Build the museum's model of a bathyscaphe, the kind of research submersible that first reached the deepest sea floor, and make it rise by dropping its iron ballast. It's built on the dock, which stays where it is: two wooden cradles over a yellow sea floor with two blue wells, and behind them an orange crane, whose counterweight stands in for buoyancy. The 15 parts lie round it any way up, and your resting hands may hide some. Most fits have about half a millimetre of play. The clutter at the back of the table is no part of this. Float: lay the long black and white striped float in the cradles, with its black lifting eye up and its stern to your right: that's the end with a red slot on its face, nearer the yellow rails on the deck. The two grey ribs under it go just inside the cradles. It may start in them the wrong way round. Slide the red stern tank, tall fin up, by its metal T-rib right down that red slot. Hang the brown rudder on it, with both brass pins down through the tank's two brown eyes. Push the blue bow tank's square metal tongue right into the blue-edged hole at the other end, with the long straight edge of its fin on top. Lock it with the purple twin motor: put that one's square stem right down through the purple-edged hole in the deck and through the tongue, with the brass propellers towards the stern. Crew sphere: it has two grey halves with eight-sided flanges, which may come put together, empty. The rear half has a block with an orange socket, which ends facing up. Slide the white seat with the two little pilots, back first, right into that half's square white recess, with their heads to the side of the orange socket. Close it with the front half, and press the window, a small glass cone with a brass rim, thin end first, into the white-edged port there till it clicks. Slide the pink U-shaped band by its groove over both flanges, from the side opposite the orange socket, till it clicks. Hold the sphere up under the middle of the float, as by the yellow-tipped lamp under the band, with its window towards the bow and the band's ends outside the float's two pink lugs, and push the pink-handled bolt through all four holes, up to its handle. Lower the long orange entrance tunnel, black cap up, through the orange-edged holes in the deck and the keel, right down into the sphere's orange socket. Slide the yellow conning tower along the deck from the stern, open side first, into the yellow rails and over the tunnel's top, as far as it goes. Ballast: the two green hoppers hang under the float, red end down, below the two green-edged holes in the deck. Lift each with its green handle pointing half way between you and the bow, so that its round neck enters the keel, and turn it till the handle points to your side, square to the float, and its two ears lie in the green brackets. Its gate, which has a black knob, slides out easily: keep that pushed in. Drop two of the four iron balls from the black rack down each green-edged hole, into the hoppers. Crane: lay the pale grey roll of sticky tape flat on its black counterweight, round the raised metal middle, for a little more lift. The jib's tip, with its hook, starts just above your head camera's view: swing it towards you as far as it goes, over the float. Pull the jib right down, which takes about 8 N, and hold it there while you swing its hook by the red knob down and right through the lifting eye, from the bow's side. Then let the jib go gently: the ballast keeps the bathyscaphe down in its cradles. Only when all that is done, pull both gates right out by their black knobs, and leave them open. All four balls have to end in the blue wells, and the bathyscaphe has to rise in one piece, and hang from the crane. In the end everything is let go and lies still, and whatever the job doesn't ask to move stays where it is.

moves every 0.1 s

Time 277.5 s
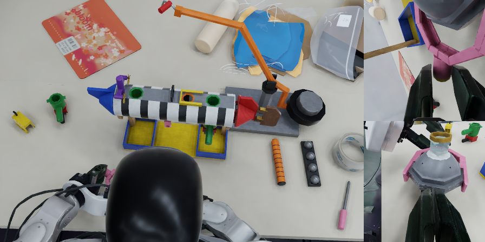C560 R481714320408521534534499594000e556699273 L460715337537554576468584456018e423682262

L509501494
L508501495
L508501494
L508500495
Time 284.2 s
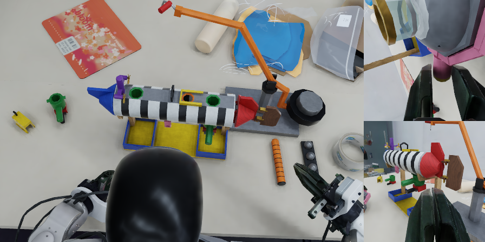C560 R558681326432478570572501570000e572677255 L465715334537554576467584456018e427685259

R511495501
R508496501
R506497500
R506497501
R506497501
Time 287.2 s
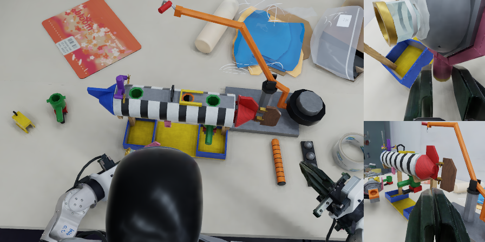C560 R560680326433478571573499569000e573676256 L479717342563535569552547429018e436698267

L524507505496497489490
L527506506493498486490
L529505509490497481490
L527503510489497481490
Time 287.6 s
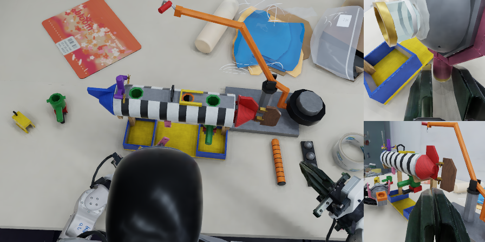C560 R560680326433478571573499569000e573676256 L488720344565531569562530428018e442702270

L525498516491496481490
L525495520493495480490
L523494523498494482490
L520493522501495485490
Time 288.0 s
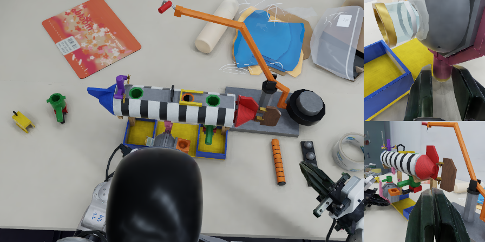C560 R560680326433478571573499569000e573676256 L494720350565525572571511431018e449706274

L518492519503496488490
L516490515504497490490
L513490513504498493490
L511489512504500495490
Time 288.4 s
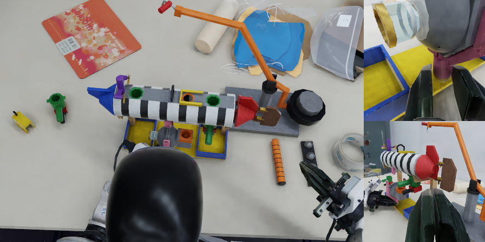C560 R560680326433478571573499569000e573676256 L498721356563517576577504436018e455707278

L510489511504501496490
L509489510504500496490
L507489511504500496490
L506488512504499496490
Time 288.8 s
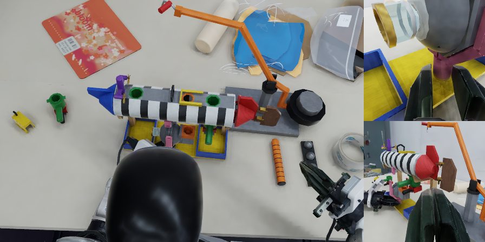C560 R560680326433478571573499569000e573676256 L499721358563516576577502436018e456707280

L505488512504499496490
L504487509504499497490
L503487507504500498490
L502487506504499498490
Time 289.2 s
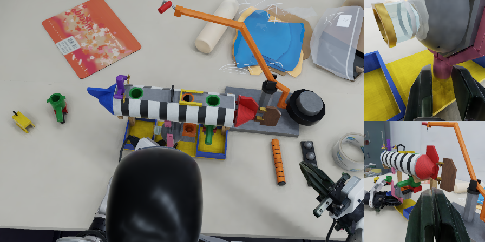C560 R560680326433478571573499569000e573676256 L500721359563515576577501436018e457707282

L502487506504499498490
L502487506504499499490
L502487506504499499490
L502488505504500499490
L502488505504500499490
L502488505504500499490
L502489505504500499490
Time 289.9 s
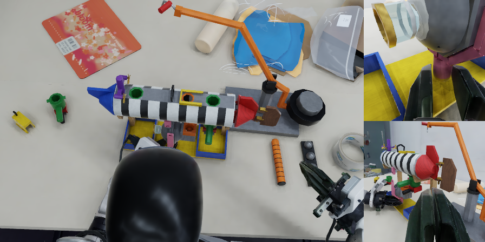C560 R560680326433478571573499569000e573676256 L500720360563514576577501436018e457707282

L502489505504500499490
L501491504504499499490
L500492503503499499490
L502498498
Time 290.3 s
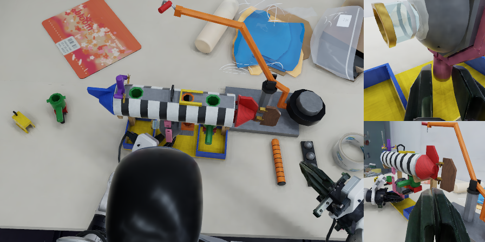C560 R560680326433478571573499569000e573676256 L500717362561510579579503438018e457707283

L505507492497503500490
L505508490497502500490
L505509490497502500490
L504507492
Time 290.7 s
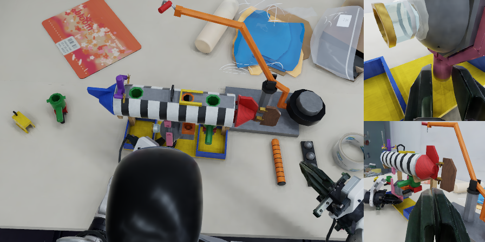C560 R560680326433478571573499569000e573676256 L500719360562512578578502437018e457707281

L504507492498501500490
L503508491497501501490
L503508492497501501490
L504505494
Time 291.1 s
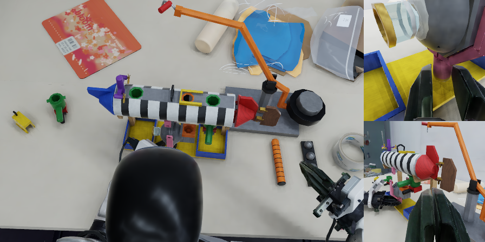C560 R560680326433478571573499569000e573676256 L500720359562514577578501437018e457707280

L503504496
L503504496
L503504496
L503504496
L503503497
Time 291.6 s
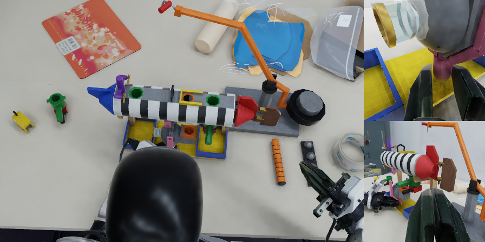C560 R560680326433478571573499569000e573676256 L500721358562514577578501437018e457707280

L502502498
hold
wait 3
L500496501
L499493502502500500490
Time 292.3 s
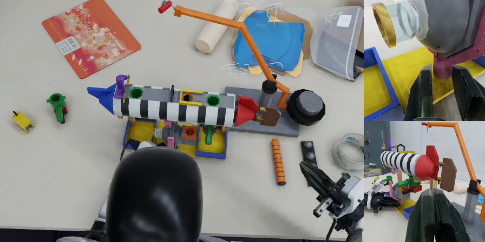C560 R560680326433478571573499569000e573676256 L501721358562515577577501437018e457707280

L499491502
L498490503503500500490
L497490505503500500490
L497493507
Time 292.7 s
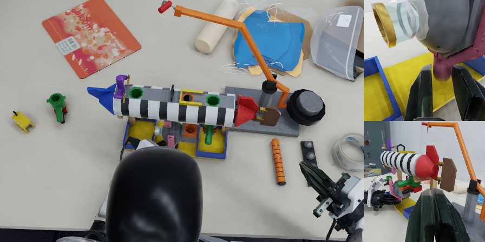C560 R560680326433478571573499569000e573676256 L501718358563512577577502436018e457707280

L497494509
L497497510
L497500508
L497500505
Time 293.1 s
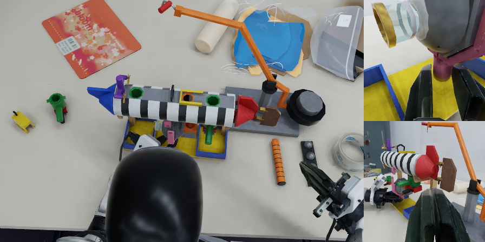C560 R560680326433478571573499569000e573676256 L501717360563512577577503436018e457707282

L497500503
L497499503
L498499503
L498499503
